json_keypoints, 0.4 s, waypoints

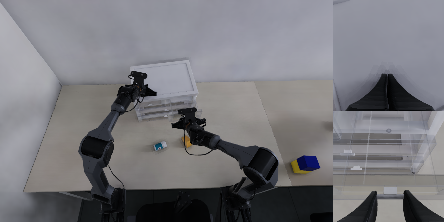R 345 -73 176, 72 9 -69, 13 -99 0, 28. L 498 132 244, 67 -23 -70, -32 -95 0, 0. Camera -113 30 1018, 52 -1 -85, -2 -100 -1
{"right": {"points": [259.2, -84.2, 258.9, 342.3, -49.3, 176.1, 348.6, -97.2, 176.3]}, "left": {"points": [417.0, 159.8, 328.6, 494.7, 122.9, 244.2, 501.0, 141.9, 244.1]}}

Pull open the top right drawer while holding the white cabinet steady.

{"right": {"points": [255.4, -85.6, 259.7, 339.6, -65.5, 175.9, 342.1, -85.4, 176.1]}, "left": {"points": [419.0, 158.2, 325.4, 493.3, 123.2, 237.4, 499.7, 142.2, 237.5]}}
